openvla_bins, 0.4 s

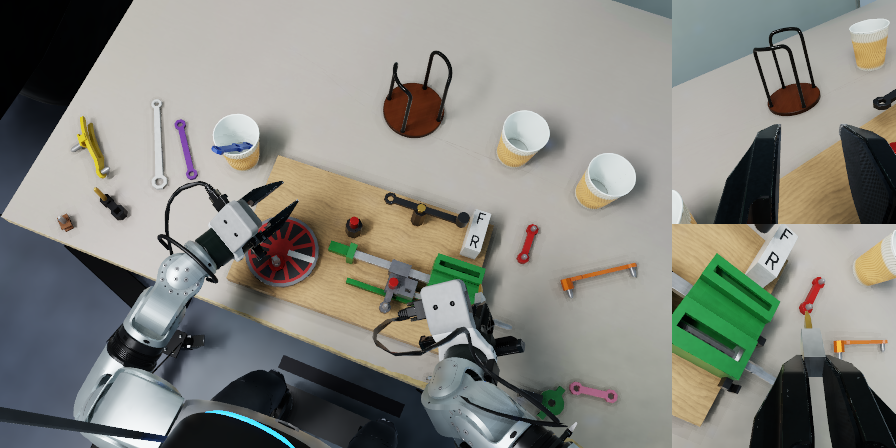R 179 106 782, 33 -46 83, 83 -27 -48, 8. L -70 -38 845, 74 -60 30, 63 78 0, 29. Camera 944, 0 -33 -94

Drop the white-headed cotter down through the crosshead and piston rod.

126 129 131 112 124 116 0 128 128 128 128 128 128 94
